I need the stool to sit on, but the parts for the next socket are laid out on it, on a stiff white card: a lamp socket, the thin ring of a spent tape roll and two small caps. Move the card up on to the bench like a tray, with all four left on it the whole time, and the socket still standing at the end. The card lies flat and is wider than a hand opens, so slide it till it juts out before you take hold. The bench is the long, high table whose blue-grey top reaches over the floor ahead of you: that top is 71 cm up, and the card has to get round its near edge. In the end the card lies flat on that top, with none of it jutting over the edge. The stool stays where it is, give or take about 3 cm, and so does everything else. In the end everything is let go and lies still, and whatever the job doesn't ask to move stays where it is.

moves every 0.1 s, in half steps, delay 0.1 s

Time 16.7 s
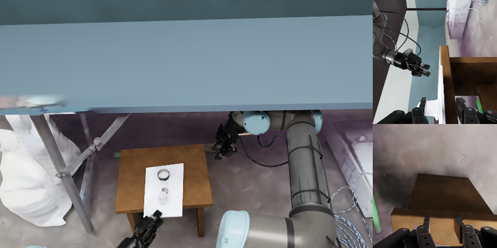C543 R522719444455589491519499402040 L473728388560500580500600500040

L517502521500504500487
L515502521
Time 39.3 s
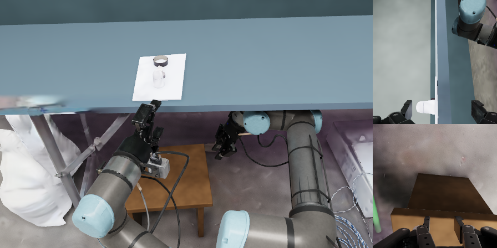C543 R522719444455589491519499402040 L482626403534500594500600500087

done
